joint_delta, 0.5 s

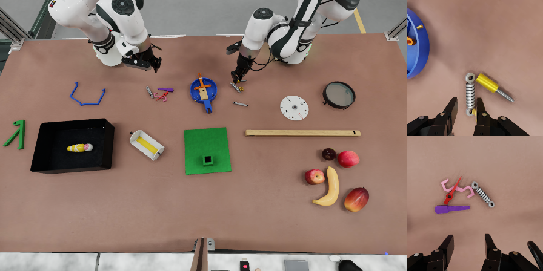R joints 57 -22 -5 -162 2 137 63, 193 -248 157, -8 -4 -100, -19 -98 5, 47. L joints -43 -1 -13 -166 23 174 63, 194 192 65, 11 -13 -98, -61 77 -17, 30. Camera 819 26 939, -33 -2 -94, 0 100 -2

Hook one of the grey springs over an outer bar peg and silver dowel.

R475408532400474551555501 L504506503497484509513499
